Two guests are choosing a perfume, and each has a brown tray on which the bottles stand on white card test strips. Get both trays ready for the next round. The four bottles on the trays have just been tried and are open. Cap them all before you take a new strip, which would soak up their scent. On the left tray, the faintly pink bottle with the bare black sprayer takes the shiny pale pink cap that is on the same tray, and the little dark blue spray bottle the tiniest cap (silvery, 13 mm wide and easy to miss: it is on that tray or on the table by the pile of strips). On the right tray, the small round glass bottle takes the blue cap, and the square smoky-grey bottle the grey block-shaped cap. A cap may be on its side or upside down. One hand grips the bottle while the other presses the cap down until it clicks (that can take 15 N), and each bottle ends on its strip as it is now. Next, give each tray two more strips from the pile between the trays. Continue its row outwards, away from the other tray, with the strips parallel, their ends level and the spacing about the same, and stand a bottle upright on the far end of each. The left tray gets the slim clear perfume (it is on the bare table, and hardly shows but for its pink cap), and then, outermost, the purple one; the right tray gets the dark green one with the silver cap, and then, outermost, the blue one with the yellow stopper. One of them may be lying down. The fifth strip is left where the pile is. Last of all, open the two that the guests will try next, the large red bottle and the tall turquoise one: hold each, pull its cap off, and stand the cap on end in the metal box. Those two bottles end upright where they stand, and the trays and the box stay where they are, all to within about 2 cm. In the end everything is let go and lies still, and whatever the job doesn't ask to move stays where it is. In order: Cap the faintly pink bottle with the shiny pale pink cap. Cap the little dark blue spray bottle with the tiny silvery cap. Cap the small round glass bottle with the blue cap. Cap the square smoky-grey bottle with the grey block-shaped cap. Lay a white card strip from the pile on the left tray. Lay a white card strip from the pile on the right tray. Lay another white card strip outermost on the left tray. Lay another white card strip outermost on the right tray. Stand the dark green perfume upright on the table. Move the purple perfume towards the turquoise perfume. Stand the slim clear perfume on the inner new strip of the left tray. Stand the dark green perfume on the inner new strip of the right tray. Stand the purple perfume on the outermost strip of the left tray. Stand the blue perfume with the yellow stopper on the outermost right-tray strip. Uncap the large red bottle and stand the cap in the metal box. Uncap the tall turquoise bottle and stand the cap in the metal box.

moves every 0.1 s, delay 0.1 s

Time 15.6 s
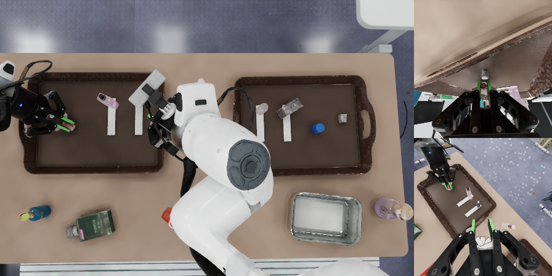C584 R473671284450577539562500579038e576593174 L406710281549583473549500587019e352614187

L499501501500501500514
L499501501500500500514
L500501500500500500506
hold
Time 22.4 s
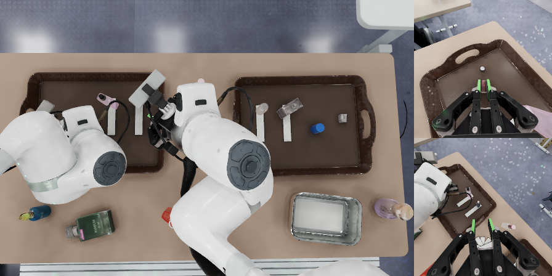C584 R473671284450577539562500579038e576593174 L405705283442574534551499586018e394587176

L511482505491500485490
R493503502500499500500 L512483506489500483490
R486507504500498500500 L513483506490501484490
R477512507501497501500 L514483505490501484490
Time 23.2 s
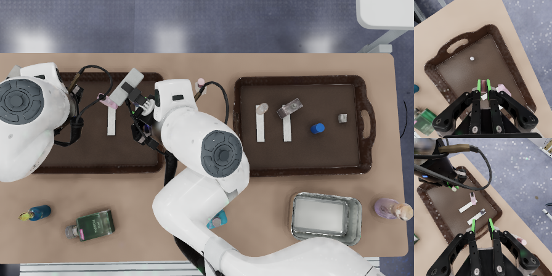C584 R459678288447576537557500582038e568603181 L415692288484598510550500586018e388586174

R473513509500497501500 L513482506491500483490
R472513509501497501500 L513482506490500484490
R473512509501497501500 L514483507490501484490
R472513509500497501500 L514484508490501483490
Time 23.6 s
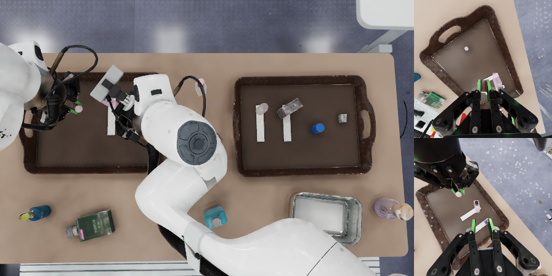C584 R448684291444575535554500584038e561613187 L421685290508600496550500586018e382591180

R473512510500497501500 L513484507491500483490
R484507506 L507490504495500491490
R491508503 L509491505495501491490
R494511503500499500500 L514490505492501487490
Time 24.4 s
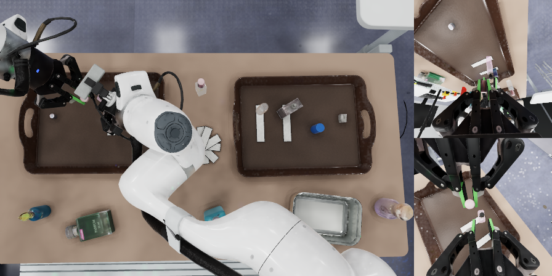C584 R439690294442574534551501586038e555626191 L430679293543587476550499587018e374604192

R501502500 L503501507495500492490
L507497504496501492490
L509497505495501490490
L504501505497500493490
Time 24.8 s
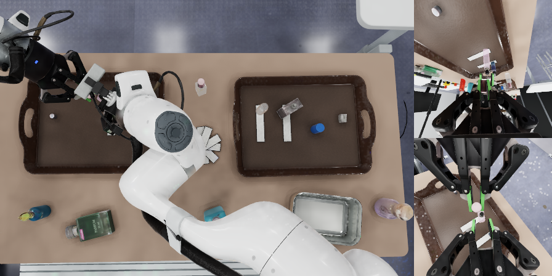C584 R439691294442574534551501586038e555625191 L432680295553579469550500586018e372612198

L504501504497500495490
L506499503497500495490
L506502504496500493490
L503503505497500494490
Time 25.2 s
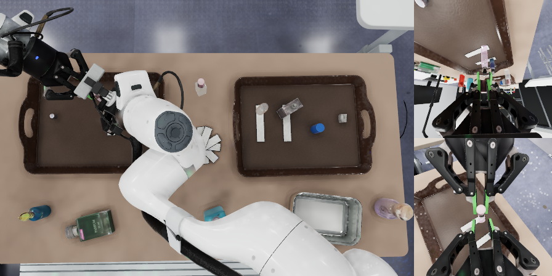C584 R439691294442574534551501586038e555625191 L434681296560572466550500587018e372617201

L501500502
L501497501
L501497500
hold
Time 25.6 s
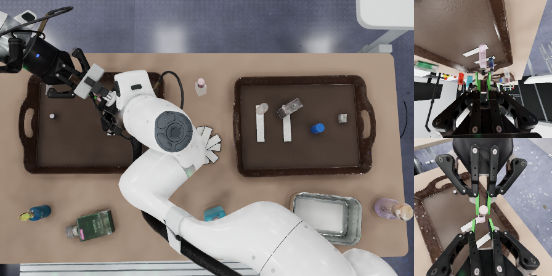C584 R439691294442574534551501586038e555625191 L435681297561570464550500586018e372621203

hold
hold
hold
hold
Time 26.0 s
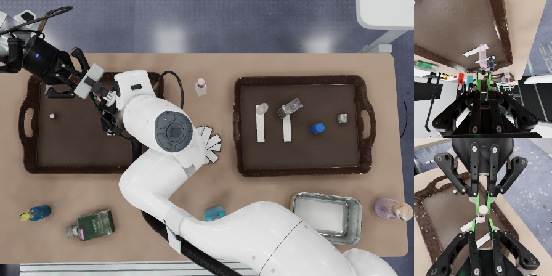C584 R439691294442574533551501586038e555627191 L435681297561571465550500586018e372620203

hold
R496508502
R491516505
R489518506
R490514505
R495507503
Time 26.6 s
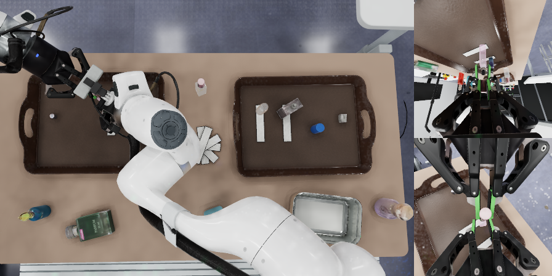C584 R435698296442574533551501586038e553633192 L435681297561571465550500586018e372620203

R496505503
R497505503
R496506502
R497503501501500500462
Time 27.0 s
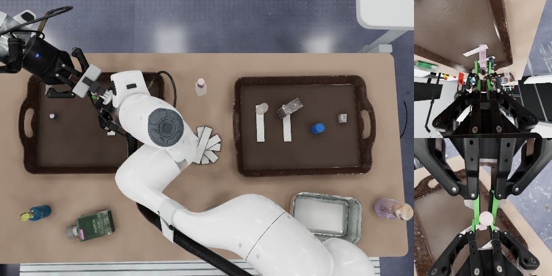C584 R434700296442574533551501586038e551637193 L435681297561571465550500586018e372620203

R499500501501500500462
R500498500500501500465
R500500500500501500475
R500500499500500500479 L501506500
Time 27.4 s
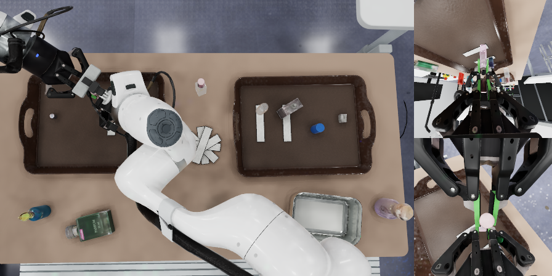C584 R434700297442574534551501586022e551638193 L435681297561571465550500586018e372620203

R500500499500500500479 L502512499
R500500499500500500479 L501516499
L501515499
L500513500
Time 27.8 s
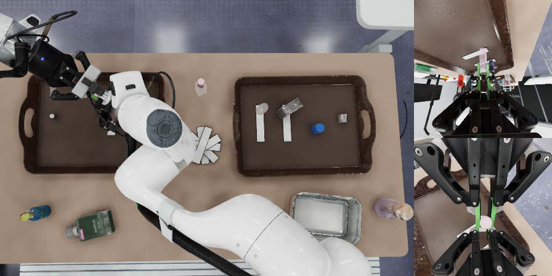C584 R434700297442574534551500586022e551638193 L435686296561571465550500586018e371621203

L500512500
L500509500
L500509500
L500509500
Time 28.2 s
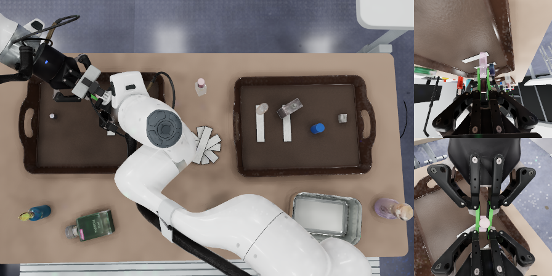C584 R434700296442574534551500586022e551638193 L435689296562571465550500587018e371621203

L500509500
L500508500
L500508500
L500510500
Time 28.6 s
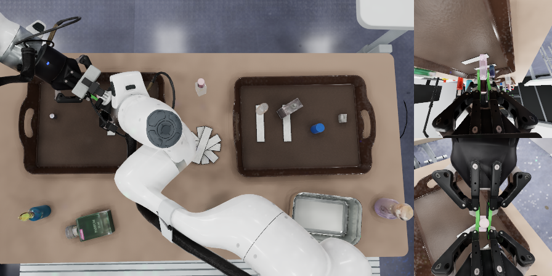C584 R434700296442574534551501586022e551638193 L435691296562571465550500587018e371622203

L500512500
L500509500
L500509500
L500509500
L500509500
L500509500
L500509500
L500509500
L500509500
L500509500
L500509500
L500509500
L500509500
L500509500
R500500500500500500519 L500504500500500501514
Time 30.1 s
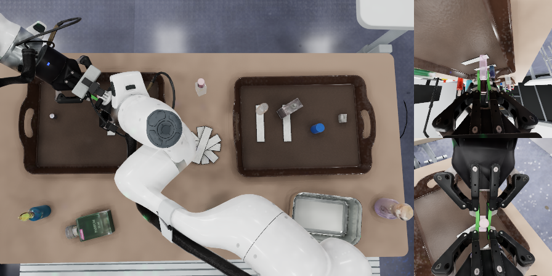C584 R434700296442574534551501586022e551638193 L435691296562570465550499587018e371622203

R500500500500500500519 L500499500500500501514
R500500500500500500519 L500500500500500501514
R501502499499500500510 L500499500500500501507
R501502499
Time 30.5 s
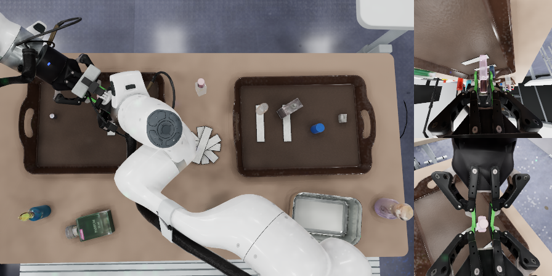C584 R434700297442574534551501586041e551637193 L435691296561571465550499587032e371622203

hold
R506491496 L493490504
R511481492 L487481507
R518472491500499500491 L478480506501499501500
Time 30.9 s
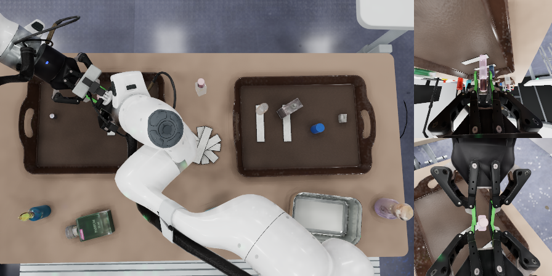C584 R435696296442574534551501586040e553633192 L432687298561571465550499587032e370621203

R520472491501497500491 L476489502501497502500
R523481496502493503494 L474503495501494503500
R525487500502489505500 L474510491501493503500
R530493503502486507500 L475515488502492503500
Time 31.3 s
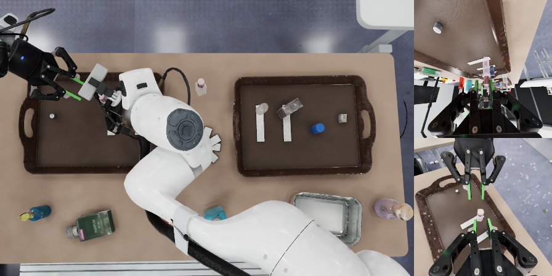C584 R444687294437571530542500591031e563621193 L421687297560574471543500590032e368616199

R529495502502485507500 L476514489502492503500
R525504500501486507500 L476514489502492503500
R522512500501488506500 L476514489501493503500
R516521501501490505500 L475514489501493503500
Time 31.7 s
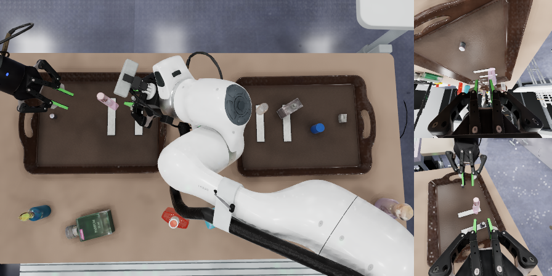C584 R456688295426565518523500597031e576619199 L410693293560578480532500595032e363608190

R512522500501493504500 L477512490502494503500
R505514499500496502500 L487507494502496502500
R503509500 L491506495501497502500
R502506500500498501500 L491506496500496502500
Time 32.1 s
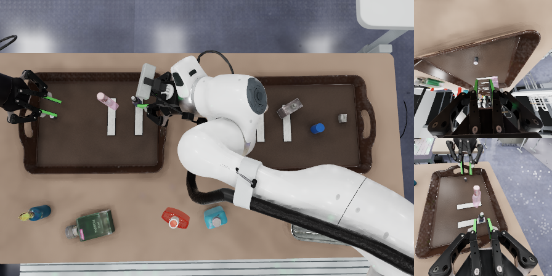C584 R459695295423562513517500599031e583623204 L403697290558580485526499597032e362604185

R503509500 L487507495500496502500
R504508501 L491504495500497501500
R502504500500499501500 L496503498
L497502498501499500500
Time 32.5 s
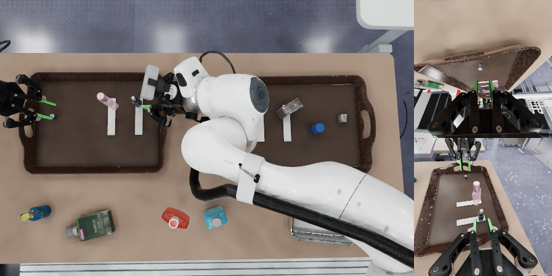C584 R460697295422561511514500599031e584625205 L399699289557581488521500598032e362602183

L495503498501498500500
L494503497
L495502497500499501500
L496502498
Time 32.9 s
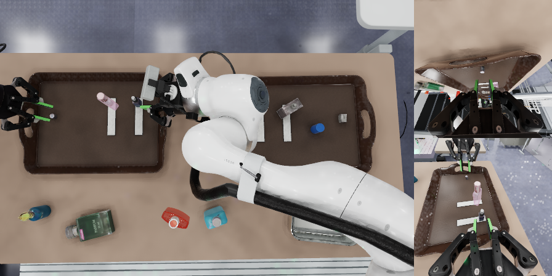C584 R460698295422561511514501599031e584625205 L396700288557582490519499598032e361601182

L498501499
hold
hold
hold
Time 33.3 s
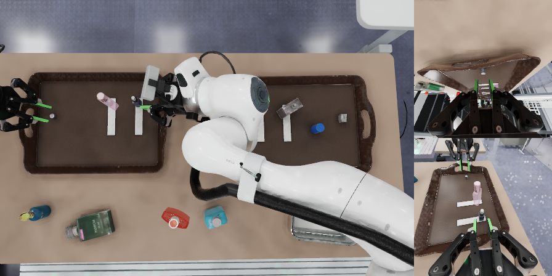C584 R461698295422561511514501599031e583626205 L395701287556582490518500598032e361601182

R495506501 L502510500
R489512502 L503520500
R485516504 L502522500
R485515504 L501514501
R491509503 L499507501
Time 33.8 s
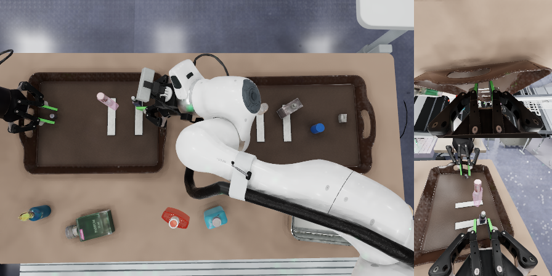C584 R456703296421561511514501599031e580630206 L396708287556582490518500598032e360603183

R494506503 L500508501
R495505503 L500507501500499500469
R494506502 L500503500500499500469
R496504501500500499469 L500499500500500501471
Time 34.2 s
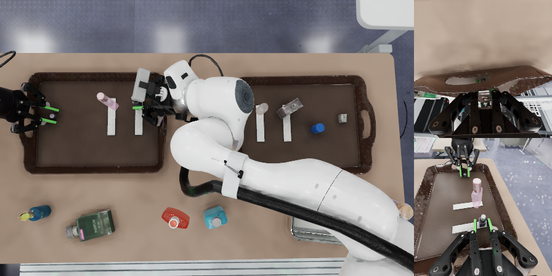C584 R453706296421561511514501599031e577633206 L396710287556582490518500598019e360604184

R499501501500500499469 L501499499500500500482
R501499501500500499472 L501500499500500500488
R501500500500500499482 L500500499500500500488
R501500500500500499482 L500499501500500500488
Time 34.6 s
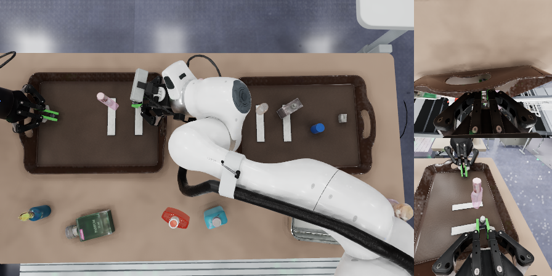C584 R453706297422561511514500599019e577634206 L396710287556582490518500598012e360604184

R500500500499500500482
L500496500
L500492500
L506484500500502500490
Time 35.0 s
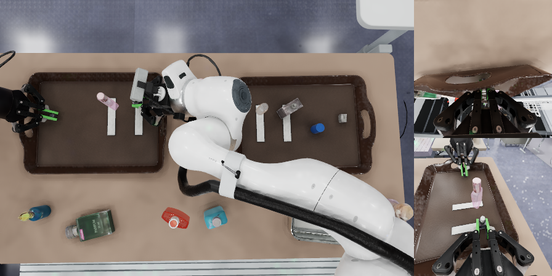C584 R453706296422561511514501599019e577634206 L396708288556582490518499598012e361603184

L512478501500503500490
L520478503500505500490
L523481503500507500490
L524483503499507500490
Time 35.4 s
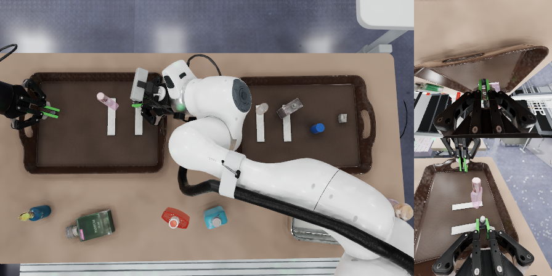C584 R453706297422561511514501599019e577634206 L404700288555582486525499597012e364601184

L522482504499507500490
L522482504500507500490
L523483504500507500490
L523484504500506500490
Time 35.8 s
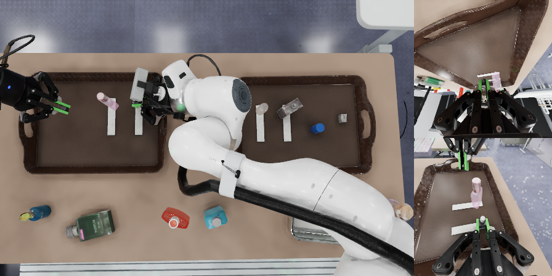C584 R453706297422561510514501599019e577634207 L414692289554582481535499594011e368601187

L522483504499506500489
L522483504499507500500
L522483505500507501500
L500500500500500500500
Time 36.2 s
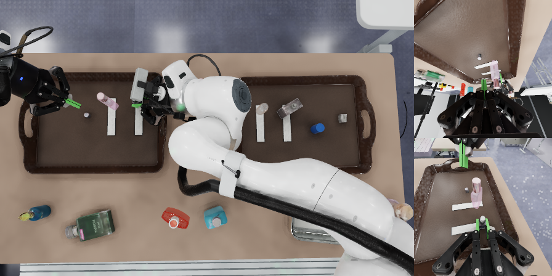C584 R453706297422561510514501599019e577634207 L423685291551582476544499590000e371602189

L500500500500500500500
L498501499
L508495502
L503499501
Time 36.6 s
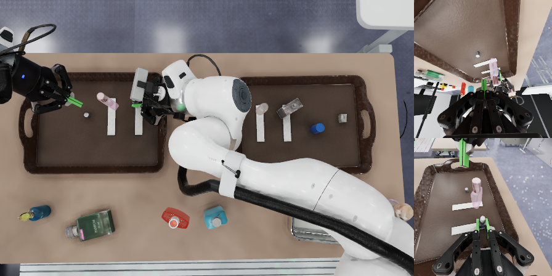C584 R453706297422561510514501599019e577634207 L424684291551582476544499590000e372602190

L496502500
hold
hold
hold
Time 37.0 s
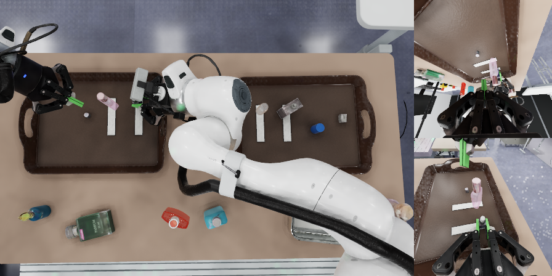C584 R453706297422561510514501599019e577634207 L423685291551582476544499590000e373602190

hold
hold
L497512498501502503533
L495523496502503505533
L498520497502502504530
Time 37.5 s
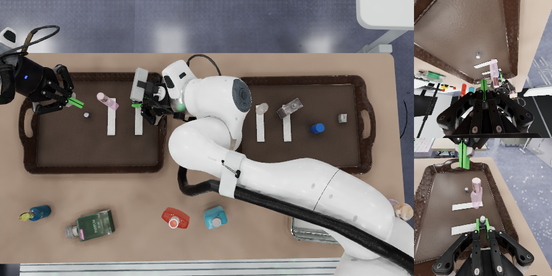C584 R453706297422561510514501599019e577634207 L422689290548584475546500589012e373602190

L498514497502501503521
L495512496501502504511
L496515496501502504500
L499513498501501502500
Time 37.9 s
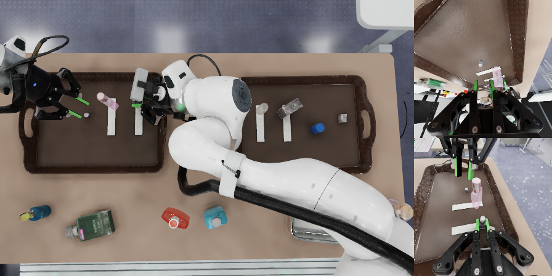C584 R453706297422561510514501599019e577634207 L421695289543587475549500587033e373602190

L499507499
L498506498501501501500
L498506499501501502500
L498508498
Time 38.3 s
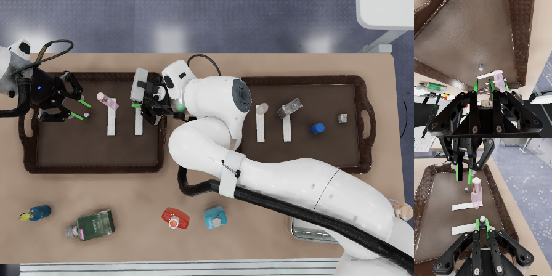C584 R453706297422561510514501599019e577634207 L421698288542588476550500587033e374602191

L498507498501501502500
L498507498
L499505499501501502500
L499502499
